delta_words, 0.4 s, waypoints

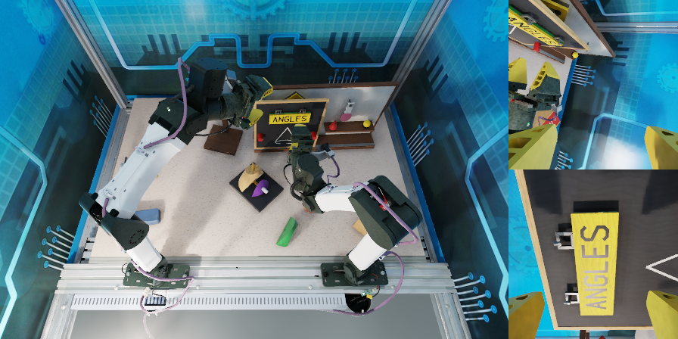R 132 751 559, -3 0 100, 0 100 0, 75. L 17 534 500, 76 42 50, 35 -91 22, 64. Camera 961, -1 87 50, 100 1 0

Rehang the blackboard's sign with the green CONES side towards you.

R left 4 up 2 away 63 tipaway 1 open 1 L right 0 tipaway 0 close 1
